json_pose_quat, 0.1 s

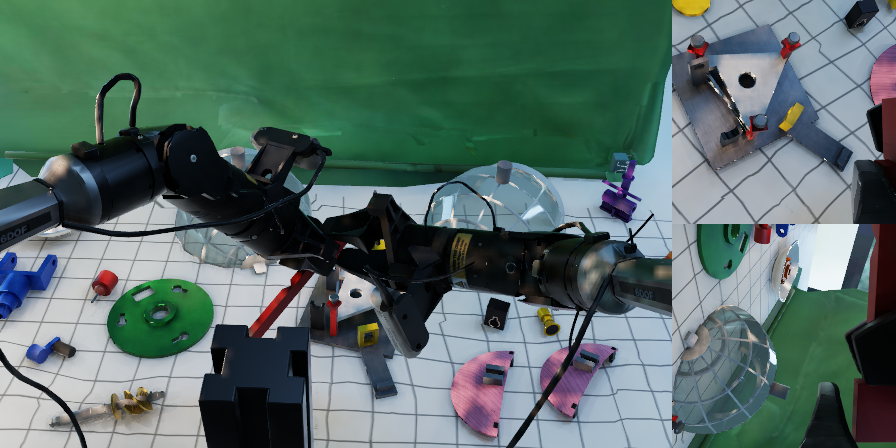R 346 -7 207, 43 86 -27, -9 34 94, 45. L 337 16 198, 35 -52 -78, -61 -75 23, 12. Camera -228 -36 718, 76 5 -64, 6 -100 0
{"right": {"position": [0.346, -0.007, 0.207], "rotation": [0.205, 0.089, 0.793, 0.567], "gripper": 0.045}, "left": {"position": [0.337, 0.016, 0.198], "rotation": [0.211, 0.900, -0.280, 0.259], "gripper": 0.012}}

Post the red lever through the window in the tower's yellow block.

{"right": {"position": [0.352, -0.003, 0.203], "rotation": [0.212, 0.098, 0.794, 0.560], "gripper": 0.044}, "left": {"gripper": 0.000}}
